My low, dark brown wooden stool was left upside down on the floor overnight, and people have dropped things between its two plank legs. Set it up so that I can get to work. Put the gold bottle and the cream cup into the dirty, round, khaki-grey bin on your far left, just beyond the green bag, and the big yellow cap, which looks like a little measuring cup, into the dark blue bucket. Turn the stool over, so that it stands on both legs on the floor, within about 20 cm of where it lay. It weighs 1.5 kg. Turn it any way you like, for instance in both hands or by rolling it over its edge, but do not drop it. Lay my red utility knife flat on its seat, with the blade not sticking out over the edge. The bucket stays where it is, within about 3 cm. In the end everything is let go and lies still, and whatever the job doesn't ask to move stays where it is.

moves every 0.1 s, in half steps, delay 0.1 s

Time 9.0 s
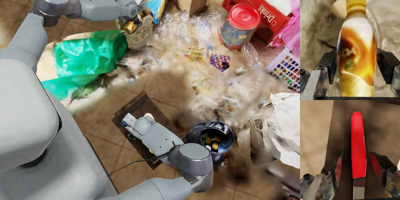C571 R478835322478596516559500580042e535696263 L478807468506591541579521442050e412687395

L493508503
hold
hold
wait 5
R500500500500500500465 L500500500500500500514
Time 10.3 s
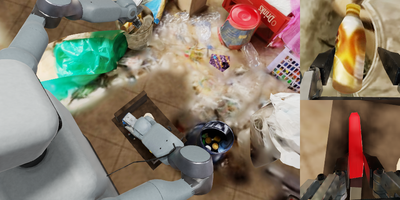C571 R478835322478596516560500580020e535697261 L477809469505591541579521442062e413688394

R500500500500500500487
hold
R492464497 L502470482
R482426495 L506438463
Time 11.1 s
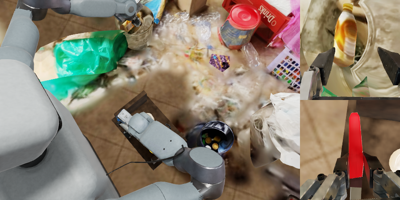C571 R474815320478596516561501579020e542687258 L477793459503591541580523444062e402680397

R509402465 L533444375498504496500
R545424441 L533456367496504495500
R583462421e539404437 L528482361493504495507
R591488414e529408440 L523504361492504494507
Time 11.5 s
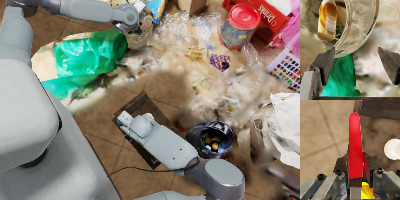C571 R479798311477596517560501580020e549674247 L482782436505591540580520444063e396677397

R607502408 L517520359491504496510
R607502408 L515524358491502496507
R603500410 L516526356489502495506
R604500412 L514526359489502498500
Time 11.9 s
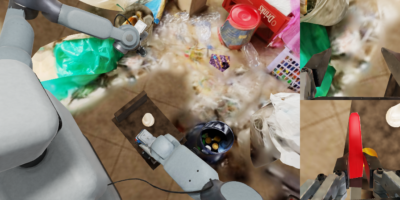C571 R499797294477596517560500580020e553659232 L486785409509593535581514443073e397680396

R604502412 L513524361489502498500
R611502413 L514524359491504496500
R609504412 L510526361492502497500e531552483
R611506413e485486412 L511526360492502497500e538558480
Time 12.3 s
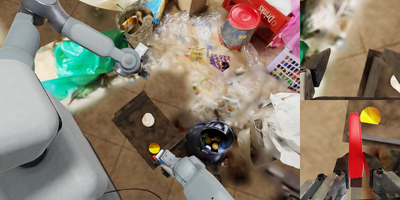C571 R519797276476596516559501581020e553651216 L489790382512595530581509442075e403687394

R603532418e489514432 L513524361491502496500
R595558425 L512524363492502497500
R566596439 L510526361491502499500
R546620454 L510526361491502499500
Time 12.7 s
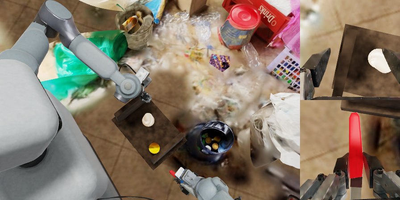C571 R537806260477596517560500580020e551654205 L492795355514596525581503442075e413699389

R524616473 L507522384
R520602482e495586521 L505520397496502499500
R513556492e494552505 L501512445e533514484
R508518498 L497506483e514496500
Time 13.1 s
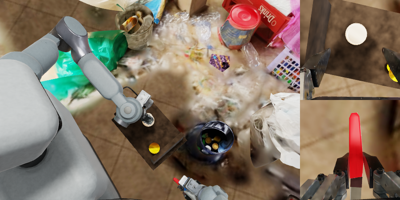C571 R541826254477596516560501580020e552669210 L494799332515596521581500441075e423708382

R507500507 L501500506
R503500507
R499500504
R499498504
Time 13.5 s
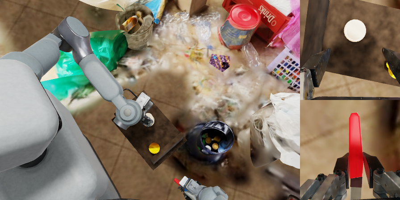C571 R542828254478596516560501580020e551672211 L494800331515596521581500441075e424708382

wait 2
R501524503 L504528508
R502550501 L511556512
R502556497 L508580517
R505546493 L509586518
R506532499 L505582521
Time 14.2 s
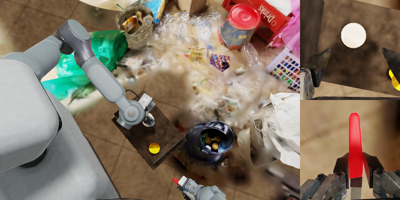C571 R541836255477596516560501580020e551678214 L497811334516596521581499441075e425710380

R503526499 L505574518
R503514499 L503560514
R503506499 L502548511
L501526506
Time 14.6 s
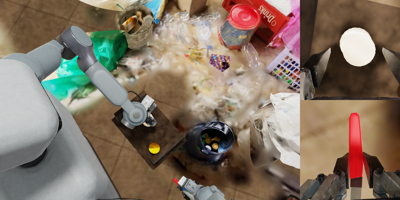C571 R542840255477596516560501580020e550681216 L498824337516596521581500441075e425714377

L498510499
L499502494
L498502496
L498502496
L498502496
hold
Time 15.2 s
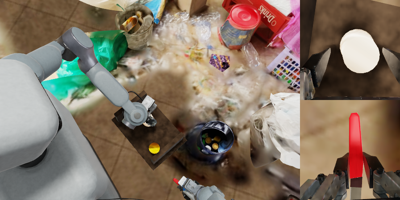C571 R542840255478596516560500580020e550682216 L498826338515596522581500441075e426715376

hold
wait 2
R500500500500500500520 L500500500500500500461
R500500500500500500520 L500500500500500500461
R500500500500500500517 L500500500500500500471
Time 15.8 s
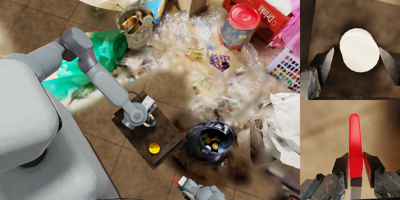C571 R542840255478596516560500580029e550682216 L498826337515596521581500441058e426715376

R501500498500500500505 L500500500500500500487
L500500500500500500486
L500500500500500500486
L500500500500500500486
hold
R498462499 L498464496
R498422499 L495428494
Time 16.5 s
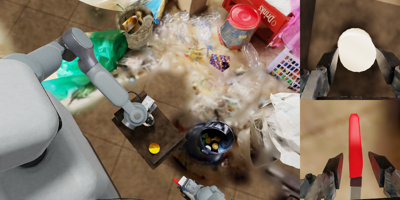C571 R542839255477596516560500580039e550680215 L498825337515597522581501441051e426714376

R502386501 L501396488
R498370503 L502386487
R492364509e487406416 L501382484
R488364514e476418411 L500382486
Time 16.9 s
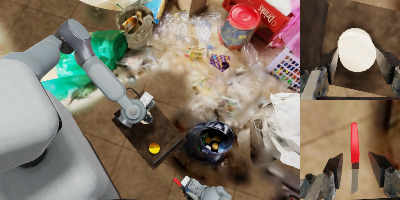C571 R543817254478596516560501580039e551663205 L496807336514597522581502441051e424709381

R463386547499506497508 L499386504
R443406575496510492508 L497388522
R413442595495512494515 L498418569e466424549
R407474604494512491511 L500448602e446416550
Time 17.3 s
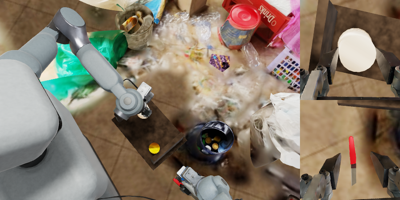C571 R536797263483598514566501575047e549653198 L494786339514597521581501441051e421700388

R401492605493512493516e523544584 L496470633
R401496602492512494511e519554596 L495480630
R406512601493510493513 L496484633
R409526600493506493508 L496484636
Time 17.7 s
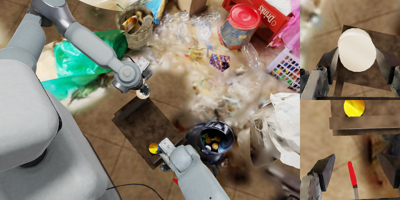C571 R519795284491599509574500567065e553659217 L492780362515597520580500440051e408686395

R424542582493504495505e488504686 L496484636
R457548565494498491500 L496484636
R484532530497500493500 L495484638
R494510508e488484545 L492484638
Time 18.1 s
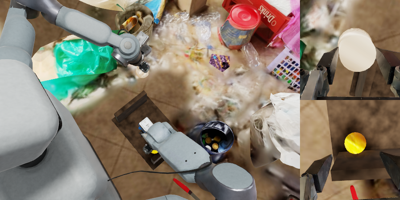C571 R504803300495600506576500565071e551663246 L491778388515597520580500440051e397678397

R504500498e491462542 L492486638
R510498500 L494486639
R507500497 L494488639
Re490474532 L492490642
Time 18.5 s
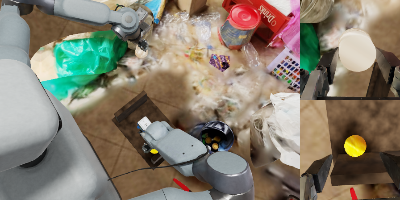C571 R504803300495600506576500565071e549660253 L490777414515597520580500439051e393674397

Re485466543 L490492641
R509498501 L490492641
R504500498 L492492638
L490494641
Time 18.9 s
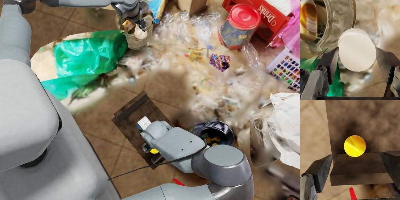C571 R504803300495600506576500566071e548657257 L488776440516597520580499440051e397672398

Re487476533 L484492632
Re486476534 L478488623505496503490
R504500501 L483488578505496503490
L486490539505498503490
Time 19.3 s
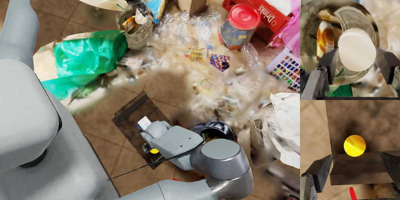C571 R504803300496600506576500565071e547655260 L488776461516597520580499441051e411659400

L495496507
L502498501
L504496501
L504496501
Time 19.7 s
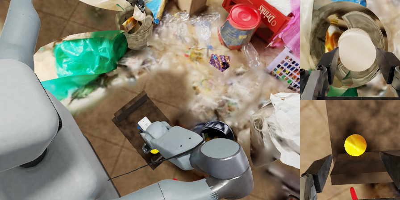C571 R504803300495600506576500565071e547655260 L486776464515597521581500441051e413657400

L503496502
L502498501
hold
hold
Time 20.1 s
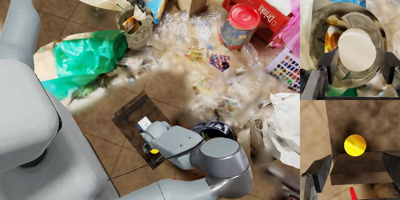C571 R504803300495600506576500565071e546655261 L486775464515597521581500441051e414658400

hold
R503526495495500497500 L500530500
R508554491492500494500 L500558500
R504576491493500495500 L494582498
R505586493 L494584501
R499582497 L493584503
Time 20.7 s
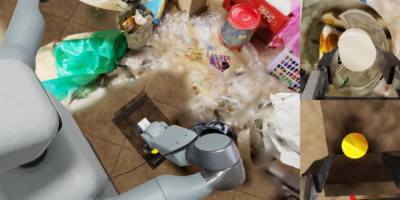C571 R506814299498600502576500565071e544663265 L487786464516597521581499441051e418663399

R499574497 L493584503
R498558499e492560494 L492566504e537538489
R499546497e495552487 L493550503e531528490
R499524497 L491538506
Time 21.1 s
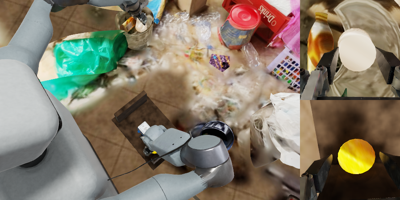C571 R505827299499600502575499566071e542674266 L487801463516597520581499441051e425672397

R499508497 L492538502
L494524501
L496510502
hold
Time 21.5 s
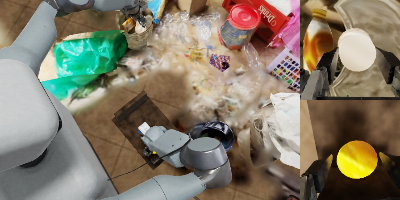C571 R506829299499600502576500565071e542677265 L487806464515597521581500441051e428676396

hold
hold
hold
hold
hold
